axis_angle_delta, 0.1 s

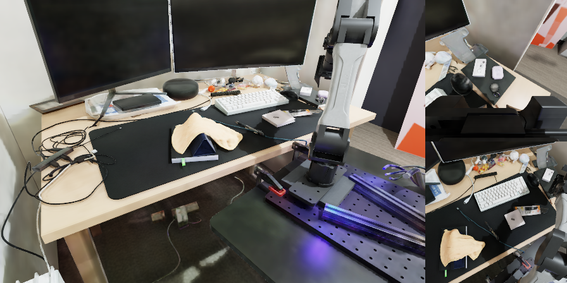R 229 -484 104, 28 -67 -69, -92 -39 0, 46. Camera -163 550 410, 62 -60 -50, -69 -72 1

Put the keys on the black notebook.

position: 0.0 0.0 -0.3; rotation: 0.82 0.25 0.52 0.7; gripper: 4.6
